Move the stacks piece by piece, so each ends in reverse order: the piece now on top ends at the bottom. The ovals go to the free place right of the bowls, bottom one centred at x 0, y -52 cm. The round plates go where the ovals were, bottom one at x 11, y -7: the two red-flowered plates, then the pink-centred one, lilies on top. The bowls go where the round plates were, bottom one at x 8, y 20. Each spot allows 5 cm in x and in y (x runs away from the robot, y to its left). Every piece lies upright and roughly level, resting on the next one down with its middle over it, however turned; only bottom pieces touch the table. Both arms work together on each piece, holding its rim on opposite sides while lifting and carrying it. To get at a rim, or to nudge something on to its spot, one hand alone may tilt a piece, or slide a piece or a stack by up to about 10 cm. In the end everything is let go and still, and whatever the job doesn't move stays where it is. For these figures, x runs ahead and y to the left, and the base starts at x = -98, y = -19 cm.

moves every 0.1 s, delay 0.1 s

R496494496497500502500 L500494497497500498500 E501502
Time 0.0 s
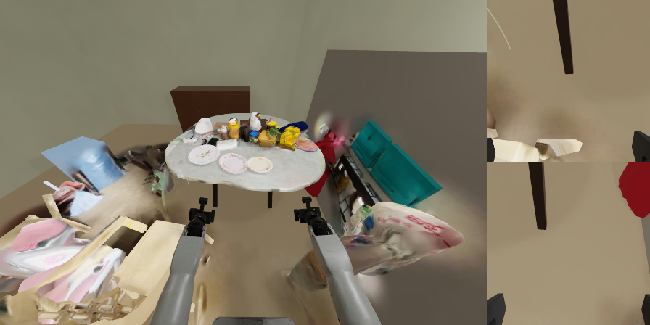C540 R587691361510561578598482501089e578660210 L438691360490561579599517500089e448660209 E500540

R494487492495499504500 L495488492495500497500
R489477489493499506500 L496477490493501494500
R487473486491499507500 L493472487491501493500
R488473478489498508500 L487470480488501493500
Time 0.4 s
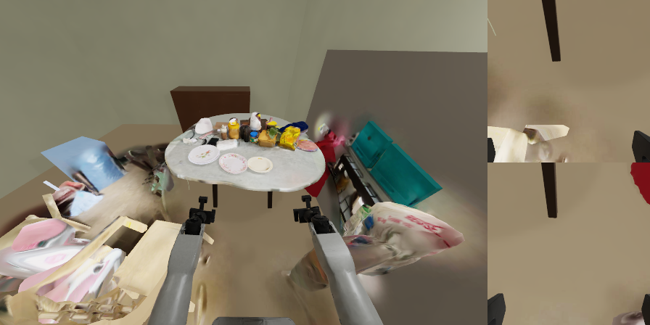C540 R582685356504571570599489505089e581660210 L440686355497571571600508496089e444659209 E500540

R491476492494499506500 L491475492494501496500
R491472485488498507500e647453527 L490472485488503495500e350447517
R491464474482498509500e655439538 L488463477482503492500e335427526
R483454466476497512500e653429547 L487451470477504489500e328409534
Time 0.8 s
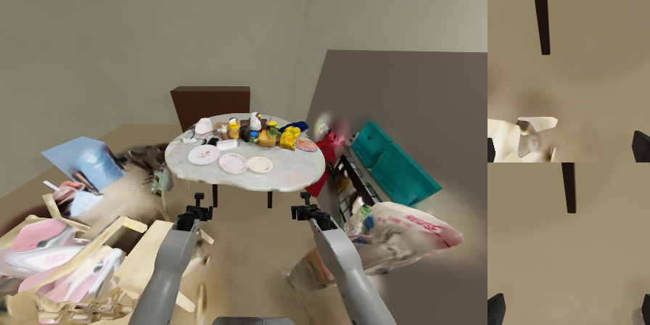C540 R577678356498572570600498505089e594657213 L440680355502572569600501496089e428656211 E500540

R473446457471495514500e649420555 L486442463472505486500e326393540
R470441448466494516500e640414560 L486436454467506484500e324375544
R478451449468494512500e628415554 L485445454468505487500e338376541
R476447442465493513500e635392564 L483438447464506485500e343365542
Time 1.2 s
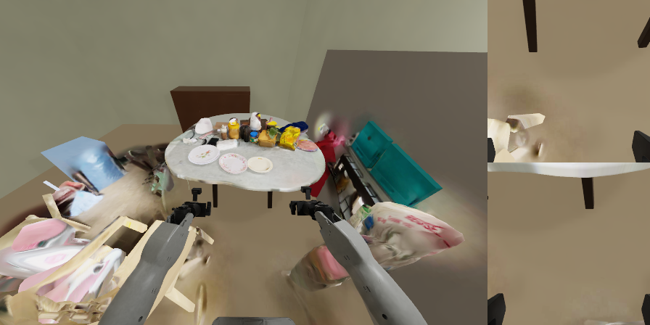C540 R570668355488576564599509507089e613649221 L441671355510575566599493493089e409647216 E500540

R482457445468494510500e621396558 L483446448466505488500e358368538
R491466449471495507500e607400551 L481454450469504490500e372373534
R491460445468495508500e604389554 L480446446466505488500e381369532
R498467450471497506500e590396547 L478452450469503491500e394375528
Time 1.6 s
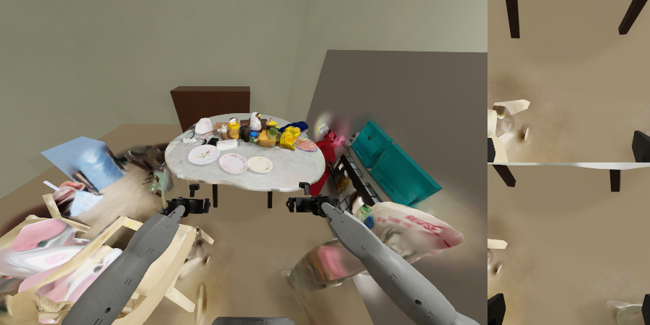C540 R563661350477581554597519512089e631636231 L442664352520580557598484489089e391635221 E500540

R496458449470497507500e583390549 L477444447466503489500e402372526
R502464457475499505500e569401540 L476450453470502491500e415382522
R499456456473499507500e561400540 L476442451469502489500e423381520
R494448455472499510500e551398535 L476434451468503487500e429367518
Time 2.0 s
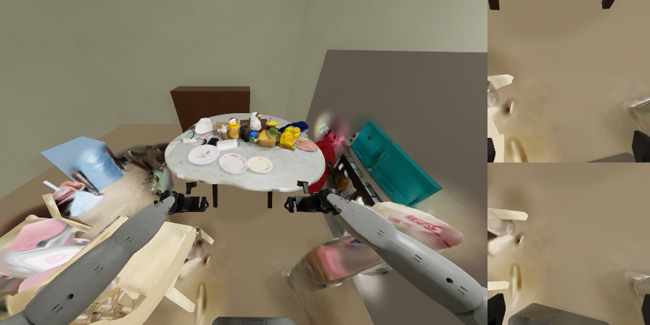C540 R558654343470587539595527513089e644620240 L442657345528586543596475488089e376618227 E500540

R497454463476500508500e542410528 L477442458473502490500e441380514
R492449462481499511500e532424513 L476436459473502488500e449373512
R497459471483500509500e521440506 L476446469478500491500e461388508
R503469483486501504500e509454502 L477458477484499493500e472404504
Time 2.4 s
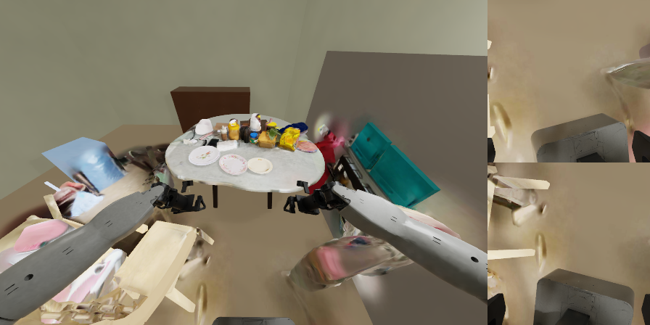C540 R555642332459589519591540509089e654602245 L444645338537590523593464489089e367594233 E500540

R498471492496500504500 L478455479484499492500e476403505
R494481493497500503500 L480467487488498495500e485423504
R494488492495500502500e485498491 L485476494493498496500e491440503
R498491497493500499500e486492496 L490485497496498497500e496454503
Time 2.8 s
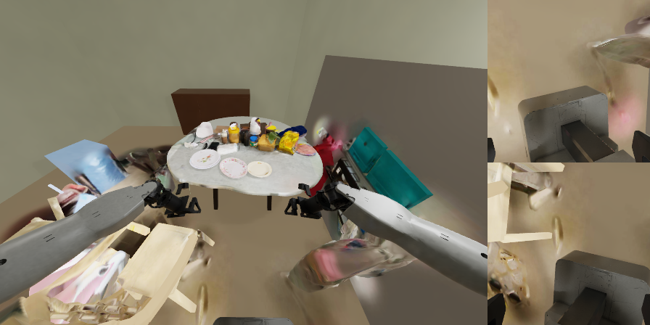C540 R556644329457589516590542507089e656600244 L441646331543590512590458494089e363582233 E500540

R490485489494499505500e499470499 L489476494493499496500
R488487487494499505500e504460502 L492475498495500497500
R500482496494500501500 L495477502498500498500e499460506
R502472505498501502500 L494472503497500497500
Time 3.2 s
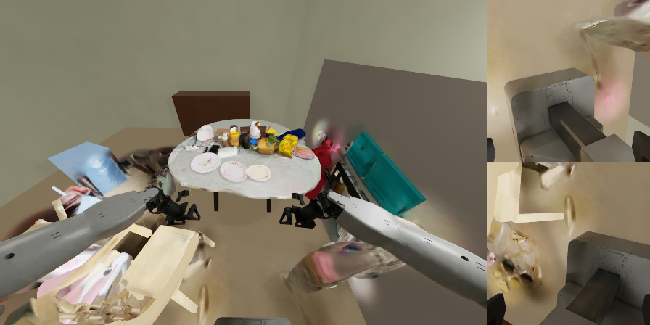C540 R555651329453588507588547506089e657603248 L443653330547588504588453499089e366577236 E500540

R498481499496500502500 L495475503
R496489494494500501500 L496480503
R491485491495499504500 L495478500497500498500
R494484494493500503500e497471502 L498483497497500498500
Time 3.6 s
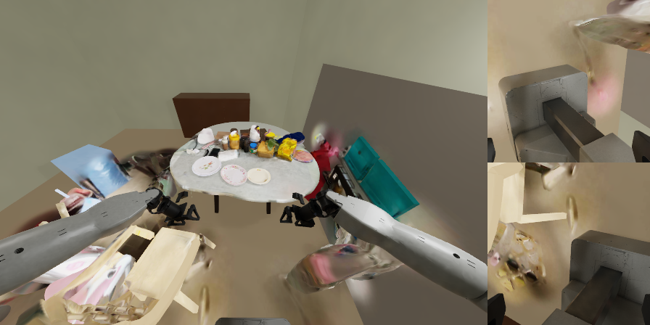C540 R552656329450587504587550502089e651604247 L439657332549587501587451498089e362575242 E500540

R498488496495500500500e499477503 L499486499e500473506
R500491499497500499500 L498486507e500483504
R500490503e502493502 L498492502
R500494501e504498501 L499495500
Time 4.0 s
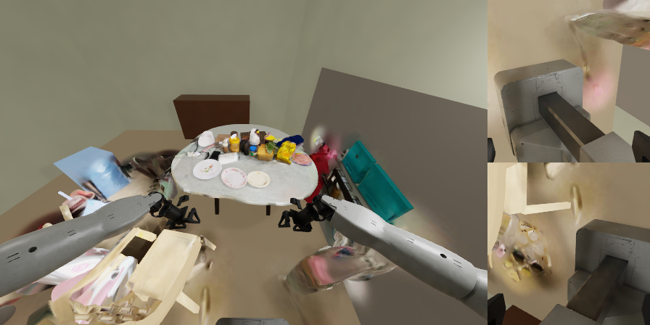C540 R552665326450587500587550501089e651610246 L439664329551586500586449500089e364579240 E500540

R500496500e505500501 L499497501
R500497500e505501500 L499498501
R500498500e505501500
R500498500e505501500
R500497500e505501501
R500498500e505501501
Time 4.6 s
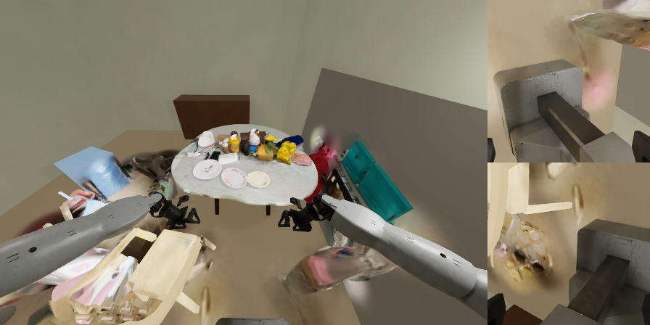C540 R552666326450587500587550500089e651610247 L439665329551586500586449500089e364580240 E500540

R500498501e505501501
Re505501501
Re505501500
Re505501500
Re505501500
Re505501500
Re505501500
Re505501500
R500498500e505501500
R500498500e505501500
Re505501500
Re505501500
Re505501500
Re505501500
Re505501500
R500498500 B505500499
B510500499
R500498500 B515500499
R500498501 B518500500
R500498501 B519501500
B520501500
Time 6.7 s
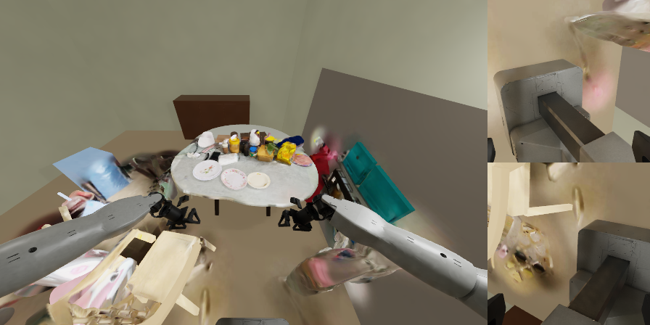C541 R547666327450587500587550500089e646611246 L434666329551586500586449500089e358580241 E500540

B520501500
B520501500
B520501500
B519502500
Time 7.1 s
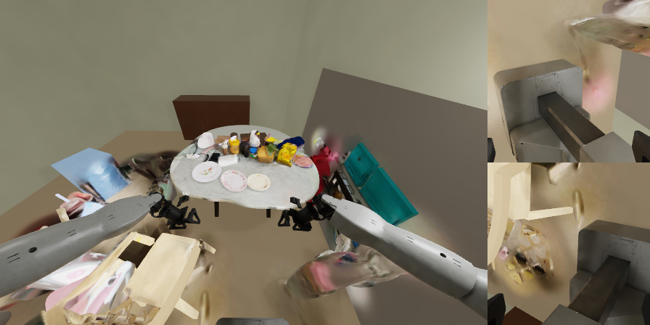C540 R552665330450587500587550500089e651609249 L440664333551586499586449499089e363579245 E500540

B519502500
B519502500
L500498500 B520502500
B520502500
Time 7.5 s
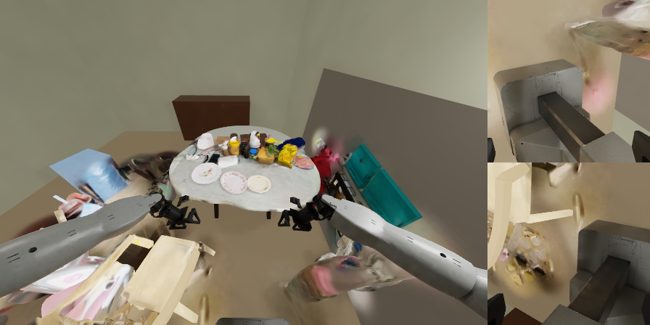C540 R551664325450587500587550500089e650609245 L439664328551586500586449500089e362578239 E500540

B520502500
B520502500
B519501500
B519501500
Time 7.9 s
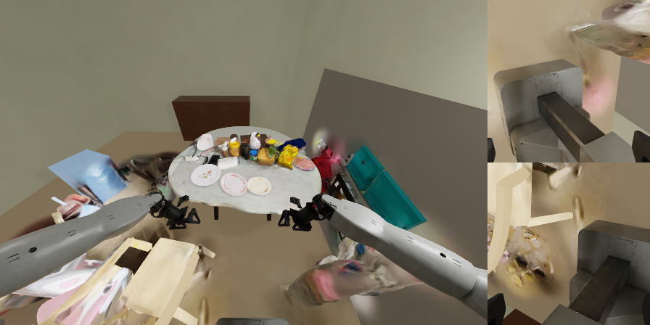C540 R550666327450587500587550500089e649611246 L438666330551586499586449500089e362580241 E500540

B519501500
B520502500
B520502500
B520502500
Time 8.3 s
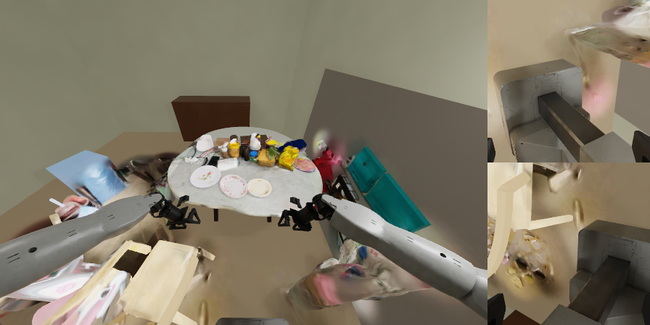C539 R546660327450587501587550499089e645605246 L434660331551586499586449499089e357575243 E500540

B520502500
B519502500
B519502500
B519502500
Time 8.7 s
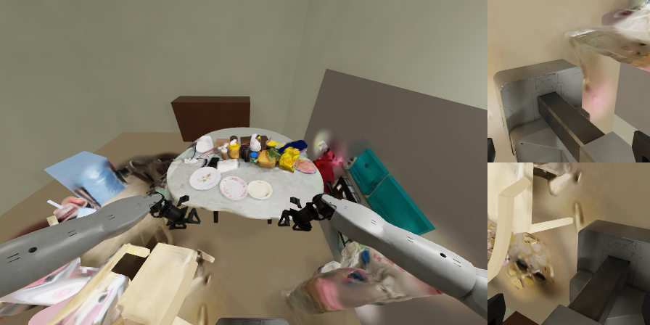C540 R549663322450587500587550500089e649608242 L437663325551586500586449500089e361578236 E500540

B520502500
B520502500
B520501500
B520501500
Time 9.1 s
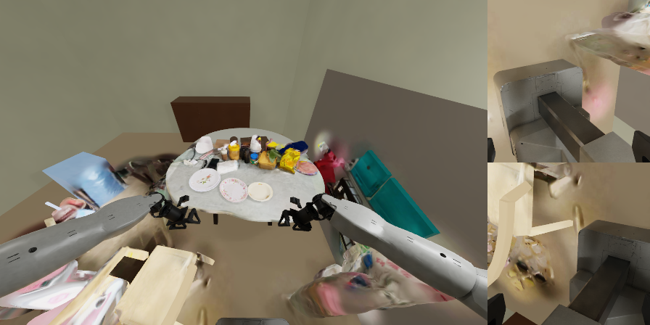C540 R550665326450587501587550500089e649610245 L438665329551586499586449499089e361579241 E500540

B520501500
B519502500
B519502500
B519502500
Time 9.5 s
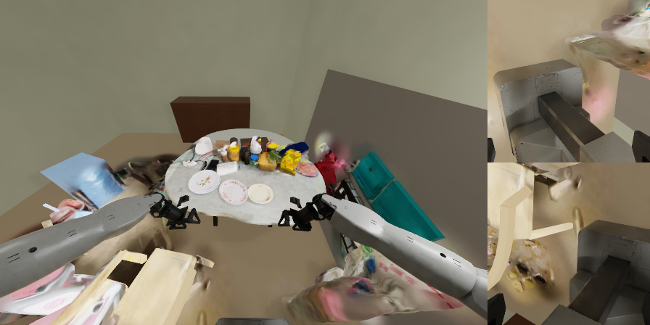C540 R551668327450587500587550500089e650612246 L439667329551586500586449500089e363582241 E500540

B520502500
B520502500
B520502500
B520502500
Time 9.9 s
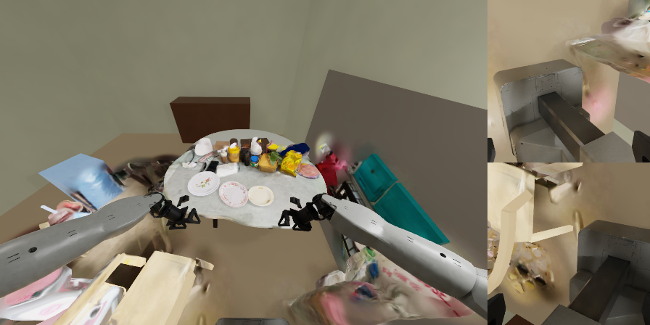C540 R551665326450587500587550500089e650610245 L439665329551586499586449500089e363580240 E500540

B519501500
B519501500
B519501500
B520502500
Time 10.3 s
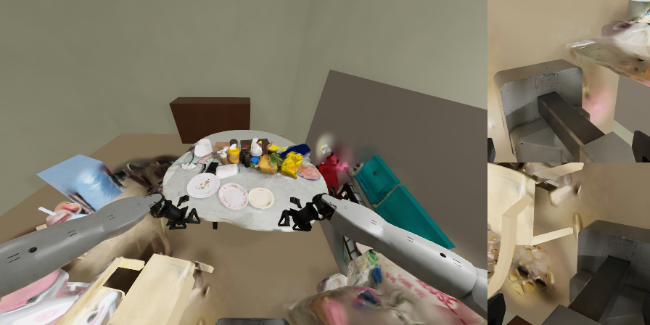C540 R551666326450587500587550500089e650611246 L439666329551586500586449500089e363581240 E500540

B520502500
B520502500
B520502500
B519502500
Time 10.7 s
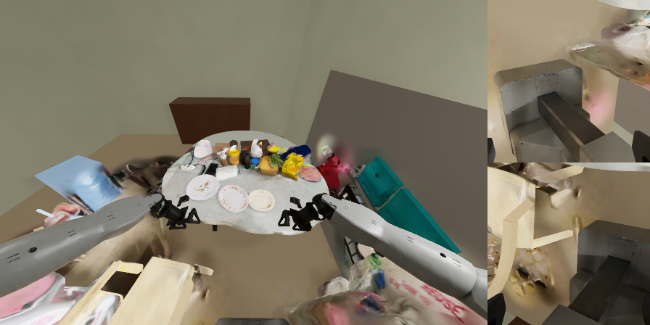C540 R546670325450587500587550500089e644615244 L433670328551586499586449499089e357584240 E500540

B519502500
B519502500
B520502500
B520502500
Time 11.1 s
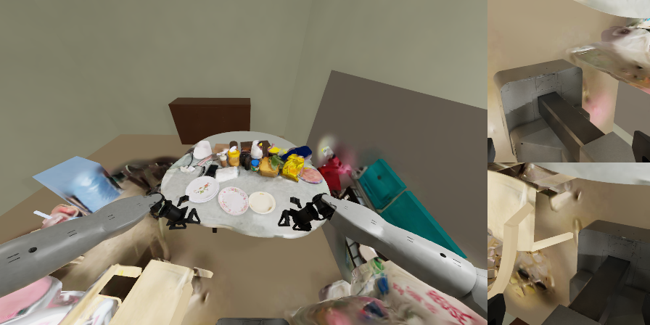C540 R550665327450587500587550500089e649610246 L438665331551586499586449499089e361579242 E500540

B520501500
B520501500
B520501500
B520502500
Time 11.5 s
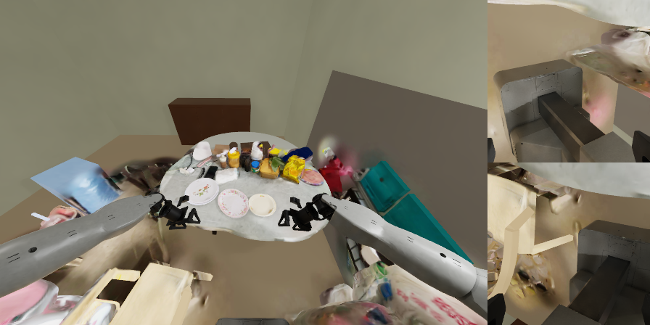C540 R547665326450587501587550499089e645609244 L435664330551586499586449499089e358579242 E500540

B519502500
B519502500
B519502500
B519502500
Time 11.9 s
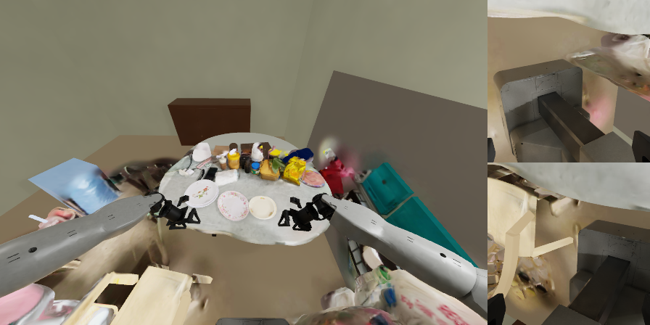C540 R551666327450587500587550500089e650610247 L439665330551586500586449500089e363580241 E500540

B520502500
B520502500
B520502500
B520501500
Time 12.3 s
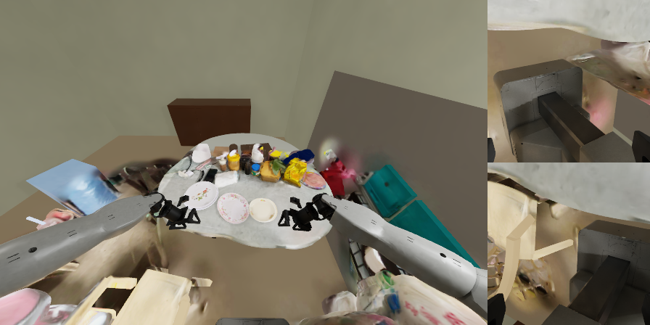C540 R553664327450587501587550499089e652609246 L441664331551586499586449499089e364579242 E500540

B520501500
B519501500
B519502500
B519502500
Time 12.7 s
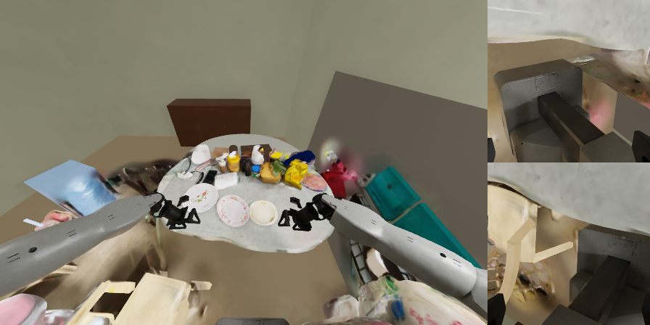C540 R550667327450587500587550500089e648612246 L438667330551586499586449499089e361581242 E500540

B520502500
B520502500
B520502500
B520502500
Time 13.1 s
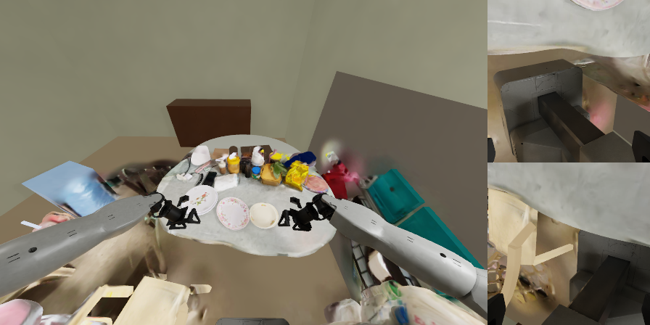C540 R550662325450587500587550501089e650607246 L438662326551586500586449501089e363576236 E500540

B520502500
B519502500
B519501500
B519501500
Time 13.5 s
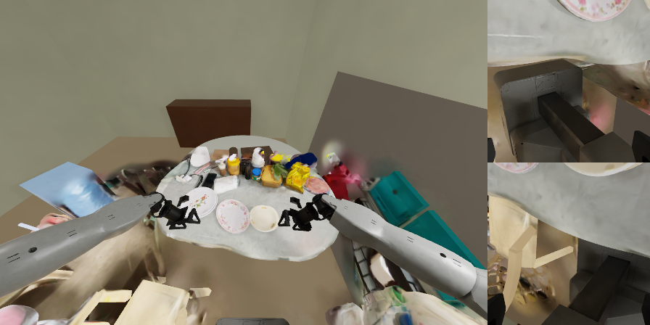C540 R553663328450587501587550500089e652608247 L441663332551586499586449499089e365577243 E500540

B520501500
B520502500
B520502500
B520502500
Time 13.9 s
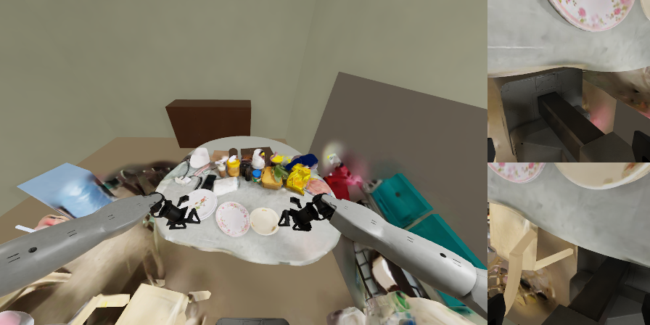C540 R550666325450587500587550500089e649611245 L438666328551586500586449500089e362580239 E500540

B520502500
B519502500
B519502500
B519502500
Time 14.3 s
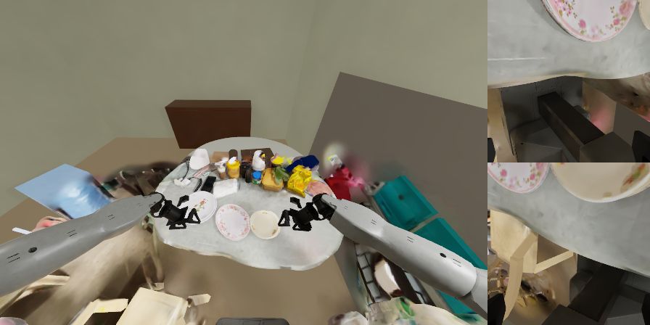C540 R552665326450587500587550501089e651609245 L440664328551586500586449500089e364579239 E500540

B519502500
B520501500
B520501500
B520501500
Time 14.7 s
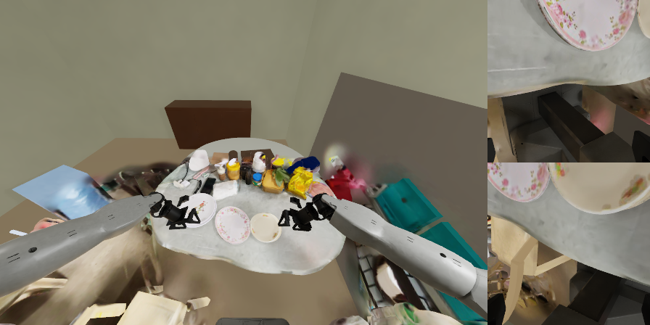C540 R553665326450587500587550501089e652610246 L441665328551586500586449500089e365580239 E500540

B520502500
B519502500
B519502500
B519502500
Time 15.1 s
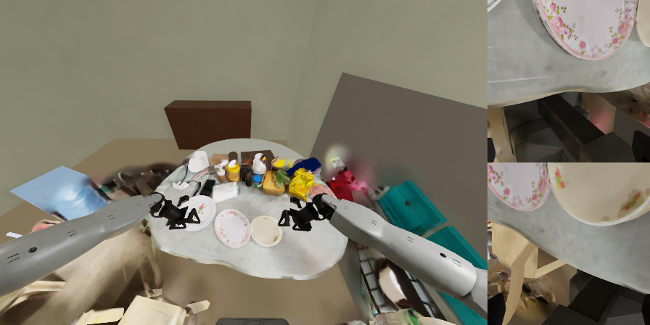C540 R550665326450587501587550499089e649610244 L438665330551586499586449499089e361579242 E500540

B520502500
B520502500
B520502500
B520502500
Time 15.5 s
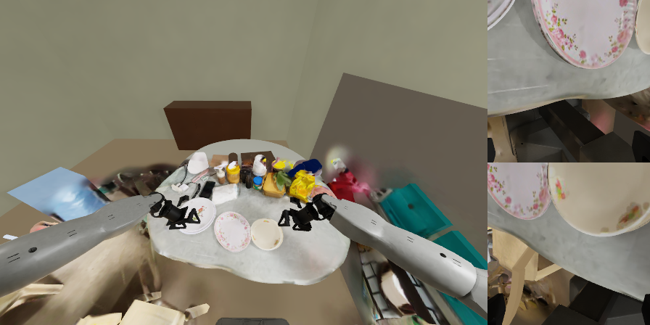C540 R549666326450587501587550500089e648611245 L437666329551586499586449499089e360580241 E500540

B520501500
B520501500
B520501500
B519502500
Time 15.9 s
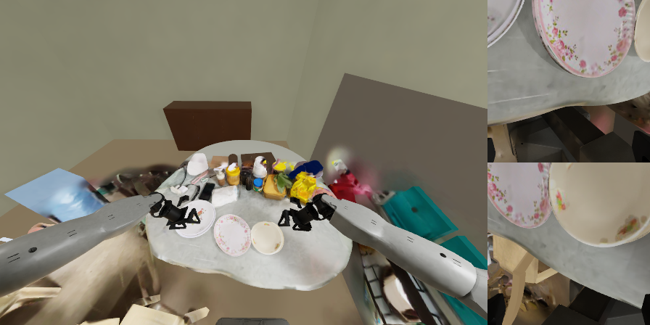C540 R548665322450587501587550499089e646610241 L436664326551586499586449499089e359579239 E500540

B519502500
B519502500
B519502500
B520502500
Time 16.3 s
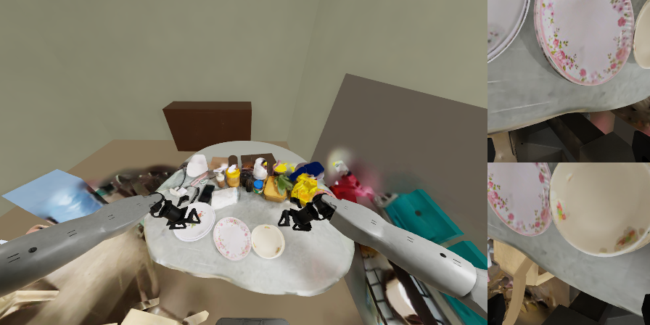C540 R550664327450587500587550500089e649609247 L438664330551586500586449500089e362579241 E500540

B520502500
B520502500
B520502500
B520501500
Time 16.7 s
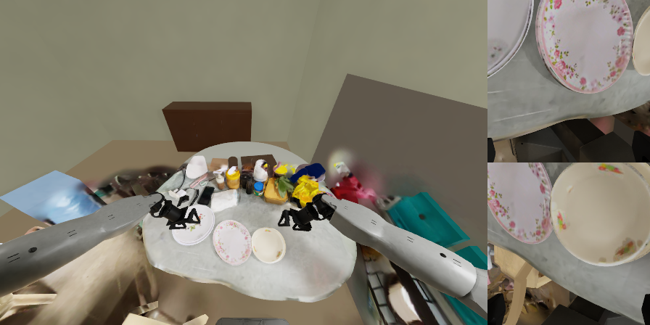C540 R550665325450587501587550500089e649609243 L438664328551586499586449499089e361579240 E500540

B519501500
B519501500
B519502500
B519502500
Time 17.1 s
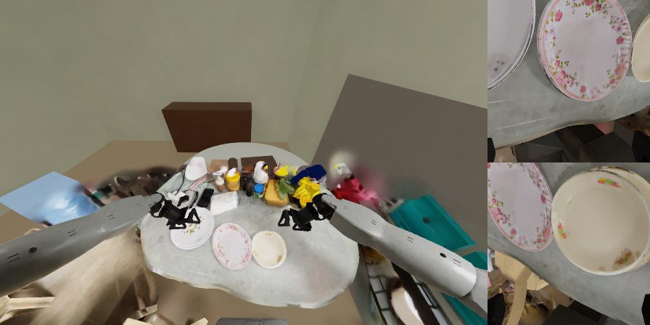C541 R548665327450587501587550499089e646610245 L436665330551586499586449499089e359579242 E500540

B520502500
B520502500
B515501500
B510501500
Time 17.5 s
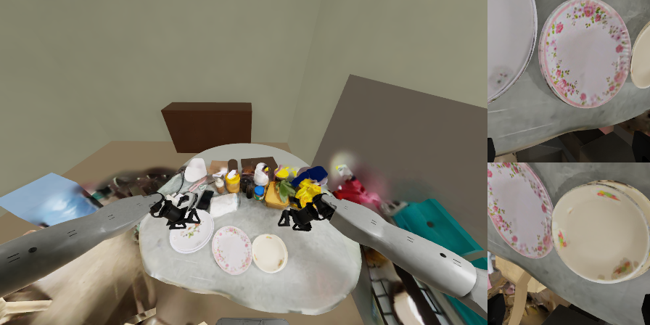C540 R550665328450587500587550501089e650610248 L438665330551586500586449500089e363580240 E500540

B505501500
hold
hold
hold
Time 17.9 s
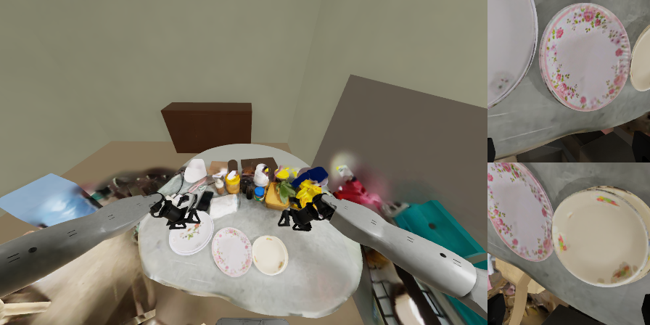C540 R548665329450587500587550500089e647610248 L436665332551586499586449500089e360580243 E500540

R501500499500500500460 L500500499500500500460
R503502498500500501460 L501502498500499499460
R509513495500500504460e511485495 L502511492501496497460
R515523492500500506460e514483490 L504519485501493496472
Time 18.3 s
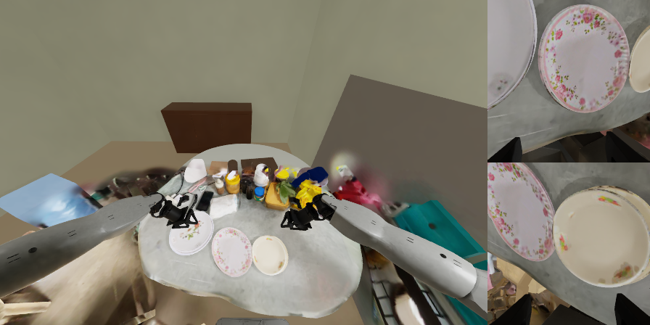C540 R546666327445583500583555502038e648609247 L437666332553585503585447501038e359580242 E500540

R527530491499501505476 L503525479500491496488
R529528495500502506492 L504527476499491495500
R523532487499501507500 L506526477500491494500
R522535484498500506500e508493487 L505526478500491494500
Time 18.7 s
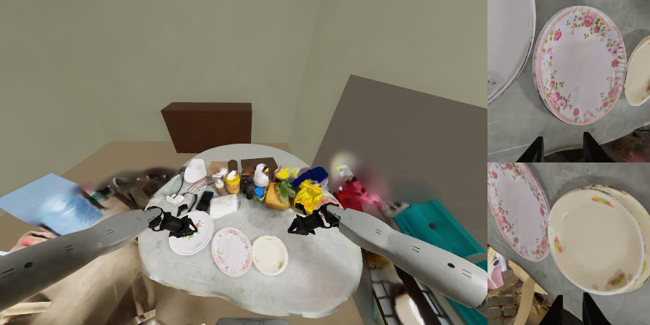C540 R555677325437578502578562501013e652607242 L439676325558581511580441511026e359581237 E500540

R522533485498500507500e507491491 L505526477500491494500
R523529491499500507500 L505526477500491495500
R526526497501501506500 L505526478500492495500
R524530491500501506500 L506526478500492494500
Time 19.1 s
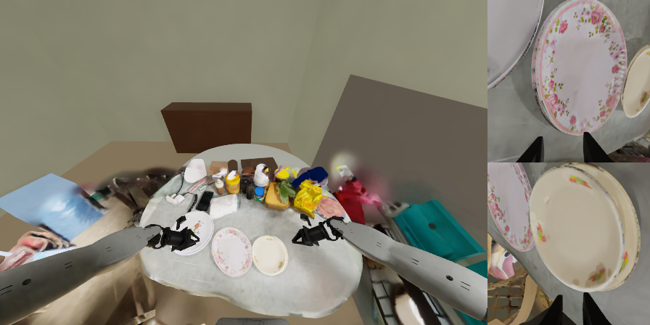C540 R562689322429570500570571502013e653606238 L442686318563575520573434519026e358582233 E500540

R520533486499501507500e501498498 L506526479501491494500
R519535486498501507500e500499501 L506527479500491495500
R512530493499500505500 L508525482499493495500
R503521504502501504500 L509520488500495496500
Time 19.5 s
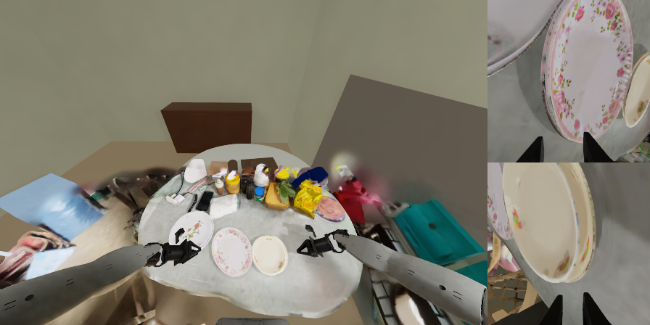C540 R570704314423563498563577499013e653608237 L444696311565570528565429527026e359585231 E500540

R496513502 L506512494500497498500
R486510498 L504505497
R486509499e495502510 L502501500
R486508499e496500511 L501500501
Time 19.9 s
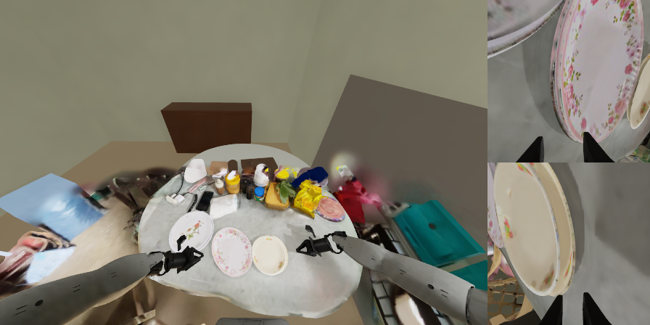C540 R566709315421561500561579500013e650610238 L445700308566569529563428529026e360588230 E500540

R491504501 L501500501e501504495
R494498509 Le501504495
R495501506 L501502496
R496502501 L500505491
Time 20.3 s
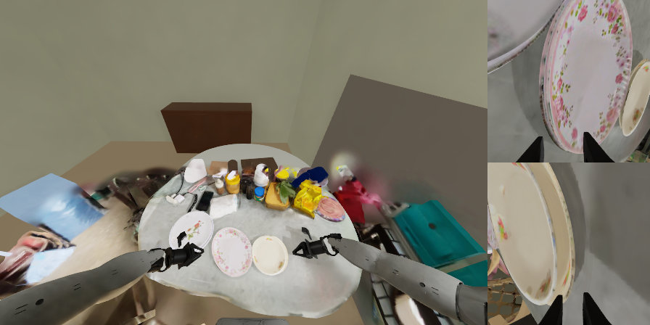C540 R563711315421561499561579500013e649611241 L446698311566568531562427528026e360589230 E500540

R496502500e500496508 L499502495
R495502500e500495509 L500498501
R496501503 L500497503
R497498508 L500498501
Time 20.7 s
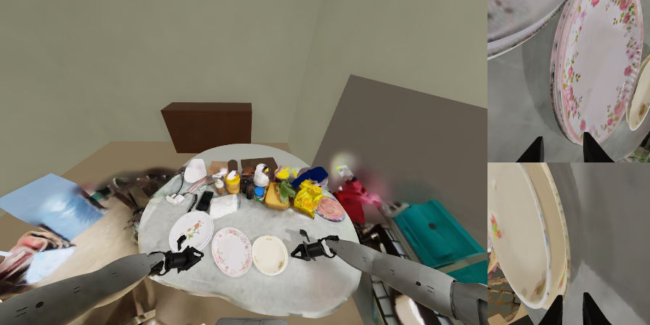C540 R562713314421561499561579500013e648611242 L446700309566569530562428529026e360589229 E500540

R497499504
R498499501
hold
hold
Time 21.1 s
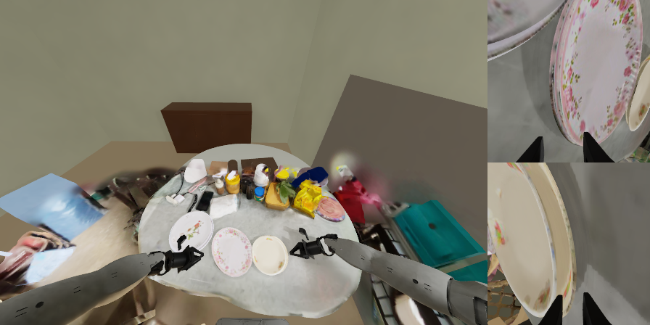C540 R561713315421561500561579500013e648612243 L446700309566569530563428529026e360589229 E500540

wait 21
R498501500
R496503500
R493504500
R492504499
R492504499
R493503499e498498508
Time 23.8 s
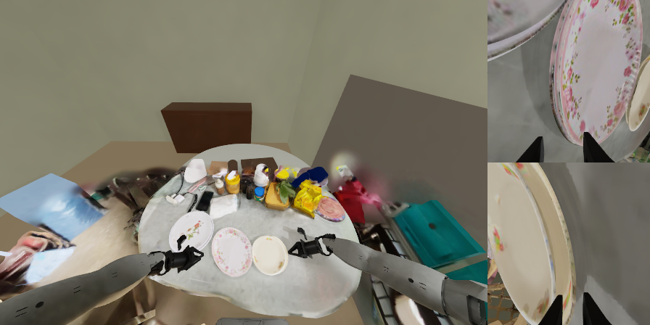C540 R558714316421561500561579500013e646613244 L446700309566569530563428529026e360589229 E500540

R494504499e498497508
R494502500
R494498506
R493499503 Le501502495
